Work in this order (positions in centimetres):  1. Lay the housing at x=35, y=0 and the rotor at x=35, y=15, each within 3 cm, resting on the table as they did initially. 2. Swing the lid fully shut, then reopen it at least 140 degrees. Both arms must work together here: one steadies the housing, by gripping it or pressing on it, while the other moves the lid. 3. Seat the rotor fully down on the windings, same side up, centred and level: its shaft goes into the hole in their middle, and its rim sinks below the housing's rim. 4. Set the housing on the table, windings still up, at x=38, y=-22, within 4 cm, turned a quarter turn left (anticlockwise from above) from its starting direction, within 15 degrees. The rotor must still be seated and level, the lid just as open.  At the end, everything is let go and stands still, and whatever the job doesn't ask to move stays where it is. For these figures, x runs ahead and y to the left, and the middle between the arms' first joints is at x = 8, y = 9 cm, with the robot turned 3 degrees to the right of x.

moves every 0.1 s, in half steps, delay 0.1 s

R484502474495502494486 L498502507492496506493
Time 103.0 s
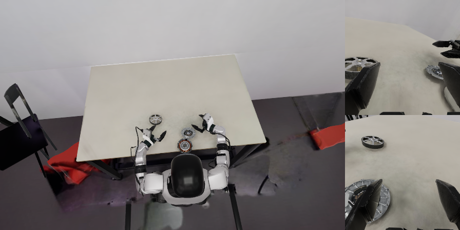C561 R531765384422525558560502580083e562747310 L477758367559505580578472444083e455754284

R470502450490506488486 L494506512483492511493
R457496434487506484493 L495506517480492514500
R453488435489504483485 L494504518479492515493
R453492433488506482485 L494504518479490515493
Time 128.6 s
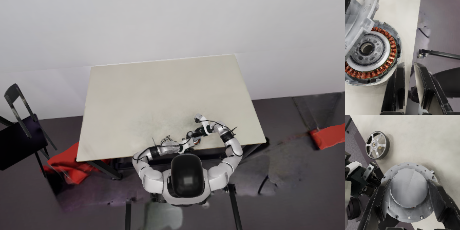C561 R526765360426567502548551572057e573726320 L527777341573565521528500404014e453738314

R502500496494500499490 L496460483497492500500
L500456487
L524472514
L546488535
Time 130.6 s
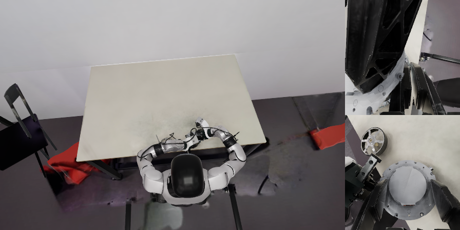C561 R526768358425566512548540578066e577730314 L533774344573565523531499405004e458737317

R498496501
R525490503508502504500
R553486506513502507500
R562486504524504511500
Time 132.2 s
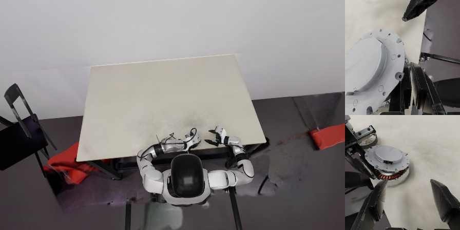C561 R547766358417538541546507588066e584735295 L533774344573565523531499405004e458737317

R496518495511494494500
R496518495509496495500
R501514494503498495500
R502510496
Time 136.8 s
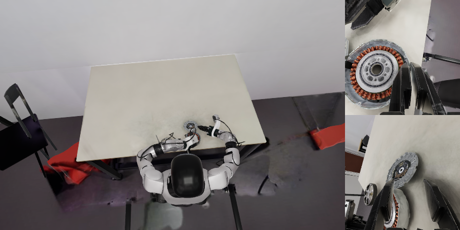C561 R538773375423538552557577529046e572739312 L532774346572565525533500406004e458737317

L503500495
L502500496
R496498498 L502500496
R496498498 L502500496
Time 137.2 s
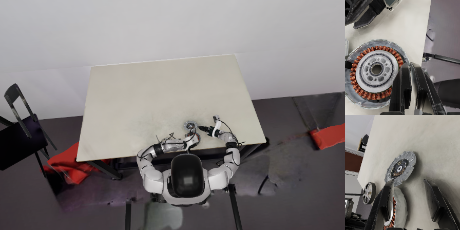C561 R539774375423539551558576529045e572739312 L532774346572565525533500405003e458737317

R496498498 L503500495
R494498499 L503500495
R497498500 L502500496
L502500496
L502500496
L503500495
L503500495
L502500496
R506486495506500485491 L502500496499500498516
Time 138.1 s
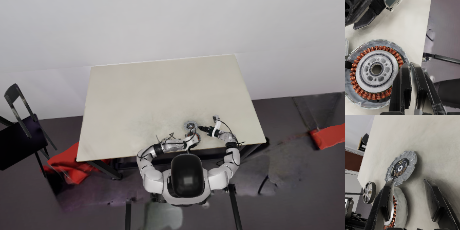C561 R538774375423539551558576529045e573738311 L532774346572565525533500405004e458737317

R514476491510498468491 L502500496499500498516
R517464486517496461488 L503498497502500499511
R519464485518494459492 L499498506
R528468477518494459491 L499476506
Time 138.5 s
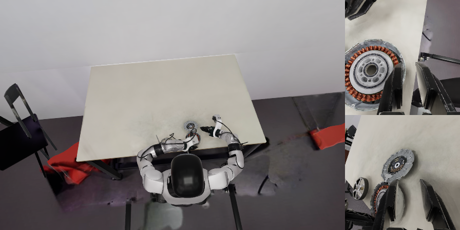C561 R542771373431550552571562534032e577737307 L533774344573565523531499405018e458737317

R534472475518496459494 L499454506
R535478474517496463492 L471448503500494503500
R532478476516496466495 L451446506502490499500
R529480482513498471500 L445452506504490499500
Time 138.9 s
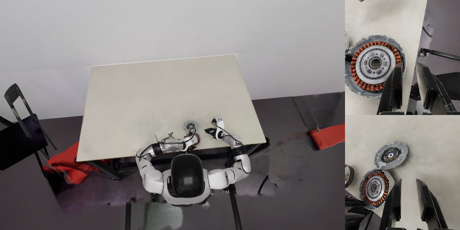C561 R549767367444562556583536543020e583733300 L526771343567570524535498406018e455735317

R532482482513498471495 L444462504503484503500
R536484481514498470495 L438468506502478506500
R535484482514498473500 L444474507501478507500
R525492493516500472500 L442474508502476509500
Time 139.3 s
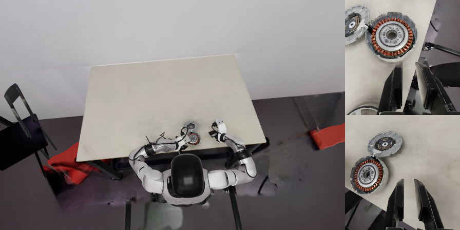C561 R553766363453567557586522546016e586730296 L515769343560575529544499410018e448732314

R521502501518500468500 L438476509502474512500
R518506503514500470500 L441478509502476509500
R515504503509500480500 L441478509502476509500
R514502504505502491500 L434480510500474510500
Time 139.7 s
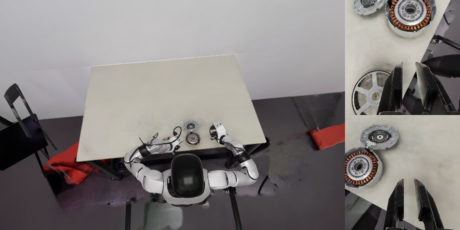C561 R555766361462569562587504549016e588729293 L501769343546582535557503418018e442729310

R513500503503502495500 L441480509500476510500
R511500504 L449480510502478509505
R511498504 L458482511502480506505
R511498504 L462482513504482505500
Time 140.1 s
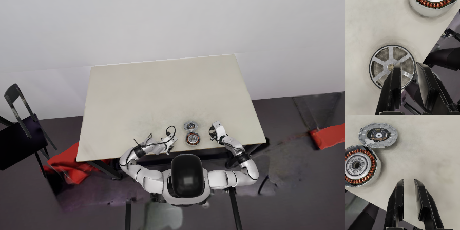C561 R555766361463569562587502550016e588728293 L490768342533586538567507426022e438726307

R509498505 L470484511504484502500
R507498505 L476484512504486502500
R505500503 L482484512506488501500
L490484513506492498500
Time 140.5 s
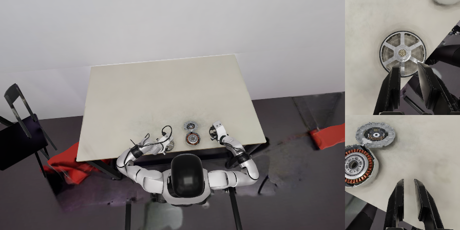C561 R556766362464569563587501549016e588728293 L484768342527588538571509430023e436724306

L495490517506494498500
L500498516506496495500
L500502516507496497500
L498502517507496497500
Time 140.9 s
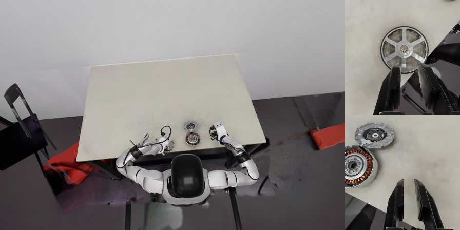C561 R556766362464569563587501549016e588728293 L483770341526589537572508431023e436724305

L502492519509496495500
L504488517509496495500
L505486519509496495500
L505486519509496495500
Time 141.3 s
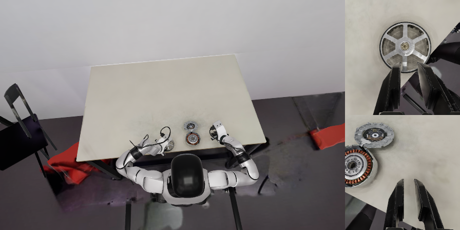C561 R556766362464569563587501548016e588728293 L482771341526589537572508431023e436725304

L505486519509496495500
L507486518509496495500
L504488515507498497500
L502492509
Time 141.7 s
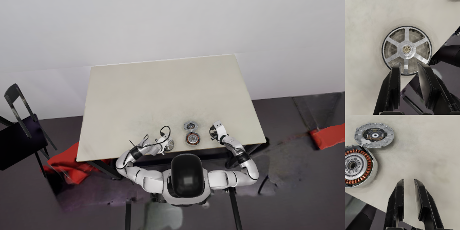C561 R556766362464569563587501548016e588728293 L483770343527588540573509432023e436725304

L501494504
hold
hold
hold
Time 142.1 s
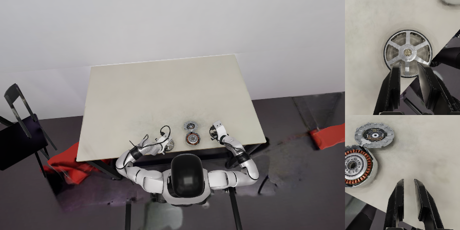C561 R556766362464569563587501548016e588728293 L483769343527587541573510432023e435725302

L493508501504504492500
L492514499507508484500
L490510503510506487500
L499502508510506490500
L499506506507506492500
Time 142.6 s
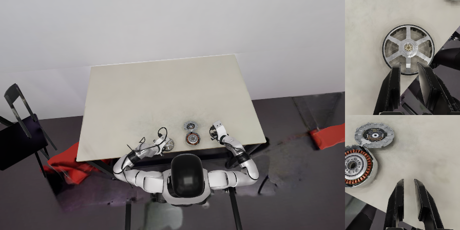C561 R556766362464569563587501548016e588728293 L482771343535583543571506430023e433726297

L496512501505504493500
L497514500
L499516498
L500516497
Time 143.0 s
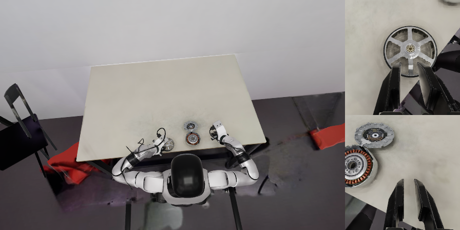C561 R556766362464569563587501548016e588728293 L481773343538581544571505429023e432726295

L500512497
L500508497
L499508496
L499506496
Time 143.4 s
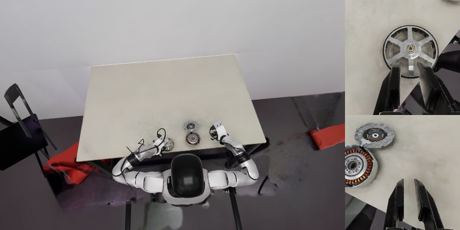C561 R556766362464569563587501548016e588728293 L481774343538581545570506429023e432726295

L499506496497500500477
L500504497497500500477
L499504498498500501491
L499504498498500501495
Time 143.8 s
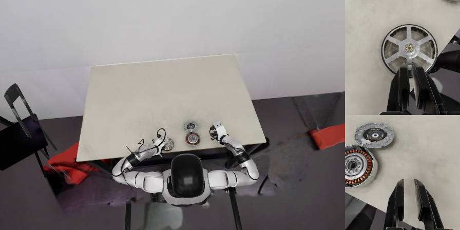C561 R556766362464569563587501548016e588728293 L482774343539581544570505429006e432726295

L497504497498500501495
L497504497498500501495
L499504498
L499502498
L497502497
L497502497
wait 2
L502478499
L503456500
L529442510502510493495
L560434526509520485495
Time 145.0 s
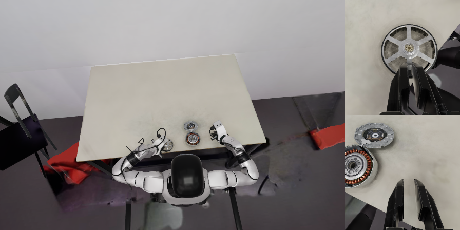C561 R556766362464569563587501548016e588728293 L481770343537583542569505428007e433725297

L553452524508518488495
L559470522504516489495
L569476521504514489494
L581474527506516488494
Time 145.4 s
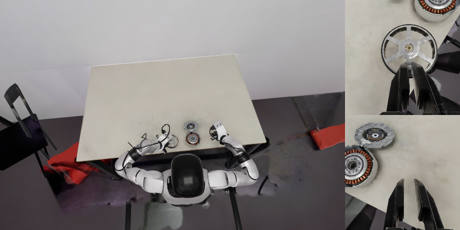C561 R556766362464569563587501548016e588728293 L492765346548579538560502420007e437726305

L577480525507510492494
L579486524505506493494
L580488523505504493495
L573488520505504493494
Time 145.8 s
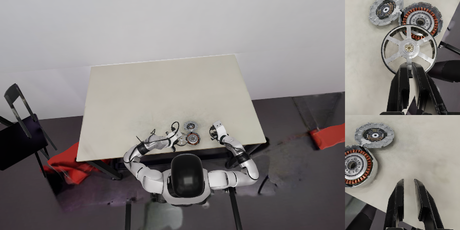C561 R556766362464569563587501548016e588728293 L506764349552578536555501417007e445729313

L563486521506502495494
L554486518506502495494
L547484516506502495494
L539484517506502495494
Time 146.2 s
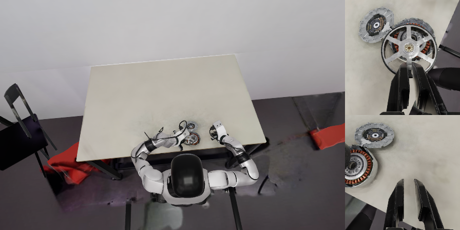C561 R556766362464569563587501548016e588728293 L515765350553577534553501415007e453731318

L534482516506500495494
L525482515506500495494
L521484514507500492494
L521488514507500492494
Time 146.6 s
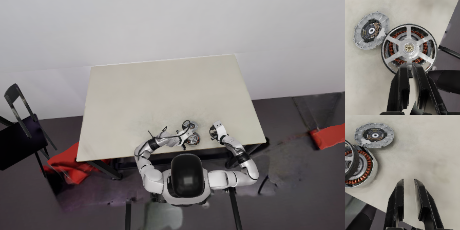C561 R556766362464569563587501548016e588728293 L518765351552578534553501415007e456731320

L526488513507500492494
L526492510507502492494
L524492511507502492494
L520488512507500492494
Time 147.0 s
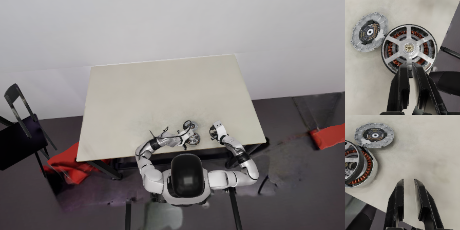C561 R556766362464569563587501548016e588728293 L520767351553577534553502415007e457732320

L518484509505500493494
L513482507505500493494
L513482507505500493494
L513482507505500493494
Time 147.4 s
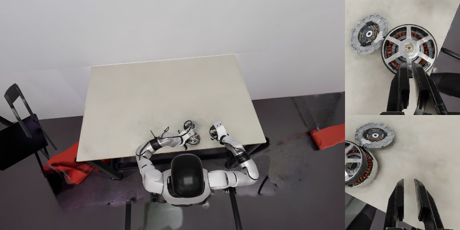C561 R556766362464569563587501548016e588728293 L520767352554577534553501415007e457732320

L513482507505500493494
L512484506505500493494
L509486505505500496494
L507490505
L504494502
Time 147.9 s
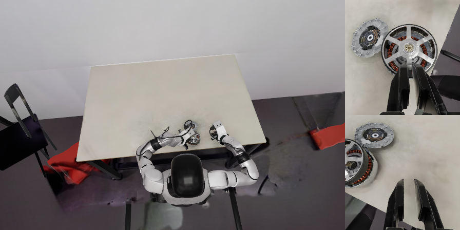C561 R556766362464569563587501548016e588728293 L522765353555575536553502415007e458732320

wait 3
L500502500
L500506503
L500510503
L498516501
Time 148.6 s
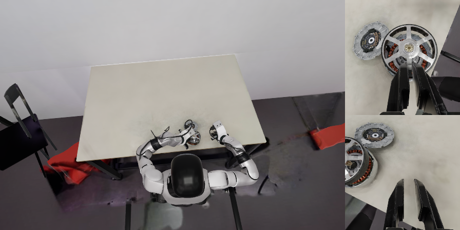C561 R556766362464569563587501548016e588728293 L522765353556574537553502415007e458732321

L496514501
L497512500
L497508500
L494508499
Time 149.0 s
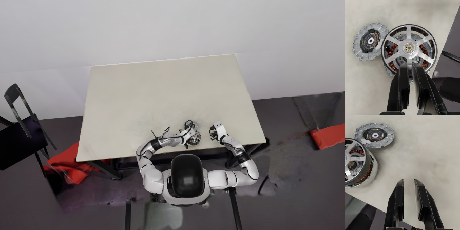C561 R556766362464569563587501548016e588728293 L522766353556574537553502415007e458732320

L494508499
L494508499
L496506501
L497504500
L497504500
hold
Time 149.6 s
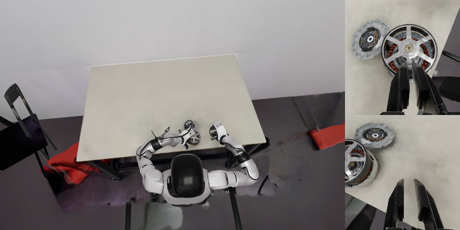C561 R556766362464569563587501548016e588728293 L522767353555575536553502415007e458732320

hold
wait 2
L499504498
L497508497
L499506498
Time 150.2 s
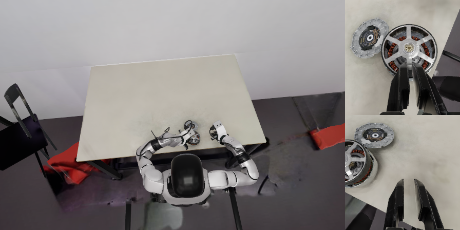C561 R556766362464569563587501548016e588728293 L521768353555575537554502416007e458732320

hold
L500504497
L500508497
L500510497
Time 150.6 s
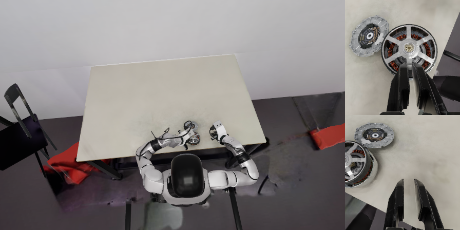C561 R556766362464569563587501548016e588728293 L521769353555575537554502416007e457733319

L500512497
L500512497
L500512500
L503508500
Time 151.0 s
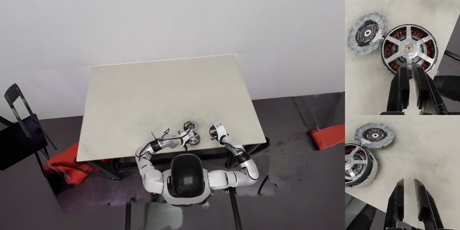C561 R556766362464569563587501548016e588728293 L521771352555575537553502415007e457734319

L504508502
L499506498
L492504493
L492500493
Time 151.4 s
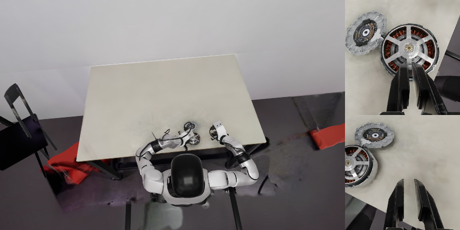C561 R556766362464569563587501548016e588728293 L521772352555575536553502415007e457734319

L496502495
L499504496
L504504499
L508506504
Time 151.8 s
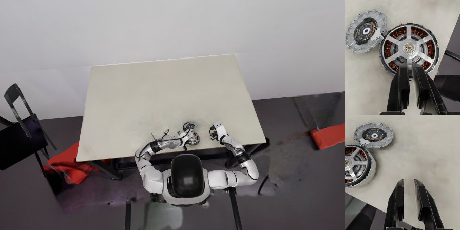C561 R556766362464569563587501548016e588728293 L520772352555575537553502415007e456734318

L509506505
L507504505
L505502503
L505500503
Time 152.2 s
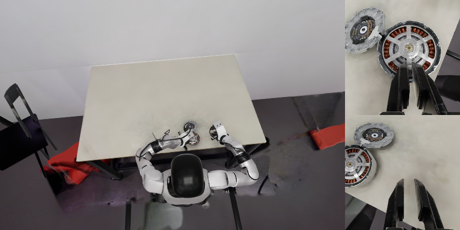C561 R556766362464569563587501548016e588728293 L521774352555576536553502415007e457735318

L504498502
L504498502
L503498500
L503498500
L503498500
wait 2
L503498500500500500514
L503498500500500500512
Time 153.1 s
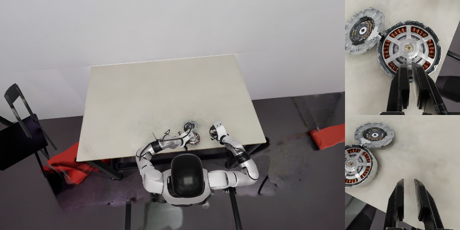C561 R556766362464569563587501548016e588728293 L521774353555575536553502415008e457735318

L500500500500500500509
L496502498
L497502500
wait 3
L497484500
L499466498
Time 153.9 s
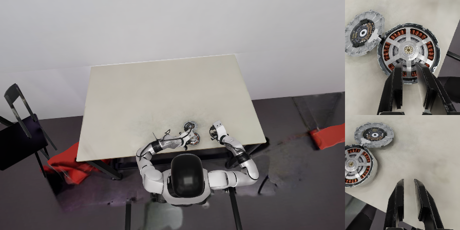C561 R556766362464569563587501548016e588728293 L522773353555575537553502415018e456734318

L472458494499500498500
L448458493500498497500
L444466491500496497500
R475500495497504500500 L446476487501492494500
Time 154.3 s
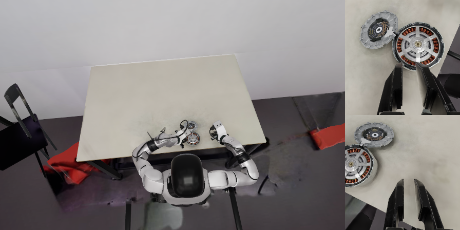C561 R556766362464569563587501548016e587729293 L514767354553575539556504417018e452732317

R449500488496506498500 L437484489501484492500
R434502482494504499500 L437486495504482492500
R434506479493506498500 L441482497505482491500
R433508477490506498500 L435482499505480491500
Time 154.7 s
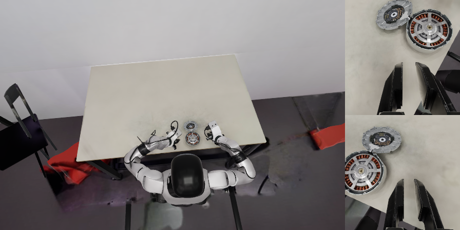C561 R548766361469570564590500544016e584733297 L501765352551573545565502424018e441730309

R435508478490504498500 L438484499504482489500
R434508476492504496500 L439482498504482489500
R431508476492506496500 L433484500507480489500
R434508476492504496500 L437484502507480492500
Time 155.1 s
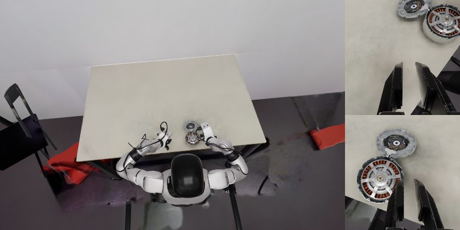C561 R538766359472572564592500540016e579739301 L489764352548571552574500432018e435728301

R431508476492504496500 L467484504507490492500
R427508474492504496500 L491488505505498496500
R433506477492504499500 L500496503e502508496
R447508479492504496500 Le502508499
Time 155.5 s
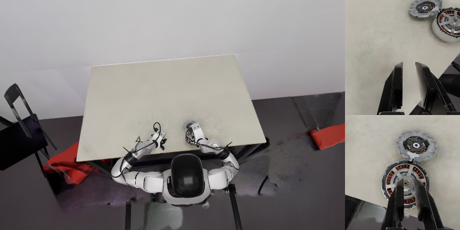C561 R524766356476574562593500536016e570744308 L484762352547568557577499437018e432725294

R455508483493504498500 L497502500
R456506484494502499500 L493504498
R464506488 L496504498
R468504490496500498500
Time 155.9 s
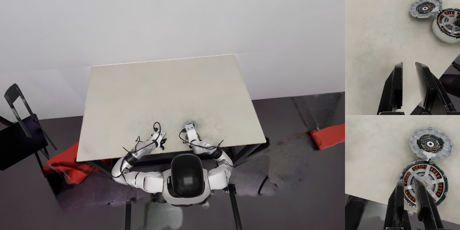C561 R517767354479576561595500533016e564746310 L483762352547568556577499437018e432726294

R474504490
R480502491
R487508493
R489512496
